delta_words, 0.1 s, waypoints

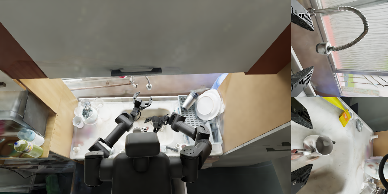R 6 1433 476, -77 62 -13, -16 0 99, 95. L 24 1253 733, 38 18 91, 92 5 -39, 95. Camera 1561, 1 88 48, 100 -1 0

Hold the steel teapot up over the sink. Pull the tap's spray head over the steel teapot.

R right 1 down 1 cw 1 L right 2 up 1 away 1 tipaway 0
